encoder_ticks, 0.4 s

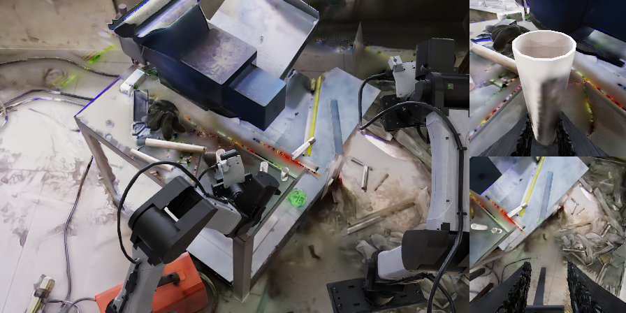R joints -14 77 99 -85 -6 -12, 272 -328 303, 46 0 -89, -2 -100 -1, 38. L joints -55 118 54 21 -60 -39, 361 17 41, 91 19 -35, 20 -98 -1, 23. Camera -249 88 1106, 51 -9 -85, -17 -98 0
1889,2927,3175,1082,1981,1912,38,1420,3396,2667,2285,1363,1605,23

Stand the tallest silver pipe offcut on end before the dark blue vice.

1889,2927,3175,1082,1981,1912,38,1420,3411,2669,2281,1366,1608,46
